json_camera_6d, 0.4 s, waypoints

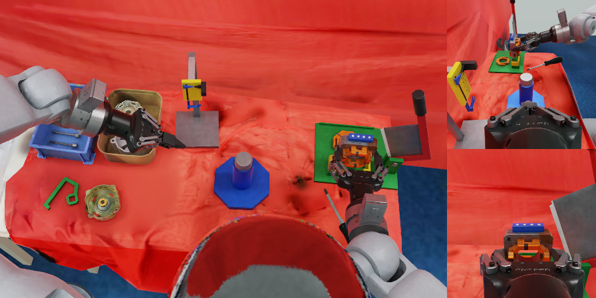R 302 -2 1127, 11 -70 70, 99 10 -5, 80. L -87 -7 1037, 82 29 50, -3 89 -46, 0. Camera 1107, 0 -46 -89
{"right": {"position": [0.302, -0.002, 1.127], "rotation": [0.031, -0.705, -0.709, 0.994, 0.097, -0.054], "gripper": 0.080}, "left": {"position": [-0.087, -0.007, 1.037], "rotation": [0.574, -0.364, -0.734, -0.032, 0.886, -0.463], "gripper": 0.000}}

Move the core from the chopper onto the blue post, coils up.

{"right": {"position": [0.300, -0.007, 1.120], "rotation": [0.030, -0.691, -0.722, 0.994, 0.097, -0.051], "gripper": 0.038}, "left": {"position": [-0.087, -0.007, 1.038], "rotation": [0.573, -0.364, -0.734, -0.032, 0.885, -0.464], "gripper": 0.000}}
